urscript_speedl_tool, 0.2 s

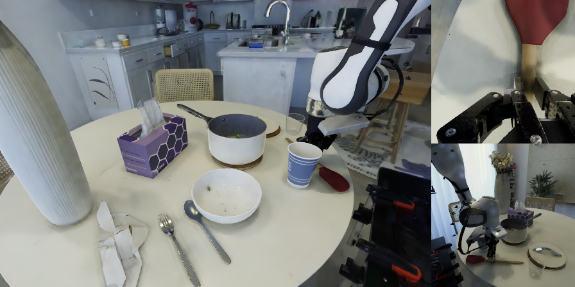R 325 417 616, 5 100 1, -97 6 -26, 16. Camera 435, -1 50 87, 100 2 0

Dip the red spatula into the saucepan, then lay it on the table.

speedl(in_tool([0.001, 0.000, -0.002, 0.00, 0.00, 0.00]), a=5)
rq_move(255)
